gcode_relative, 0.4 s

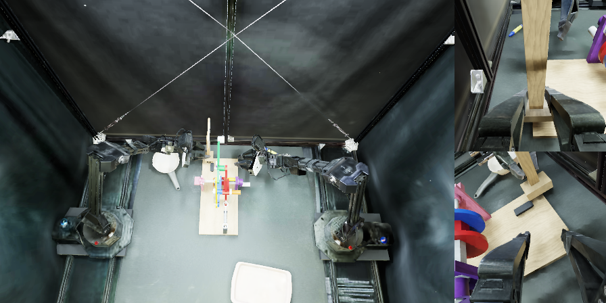R 304 -56 71, 20 88 -44, 87 -36 -33, 33. L 335 76 68, -1 -96 -28, -100 0 2, 18. Camera -218 11 1249, 43 -1 -90, 2 -100 2

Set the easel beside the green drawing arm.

T1 G91 G1 X-0.8 Y0.8 Z0.1 A0.0 B0.0 C0.0 S34.0
T2 G91 G1 X0.1 Y-4.0 Z-9.0 A0.0 B0.1 C0.0 S0.0
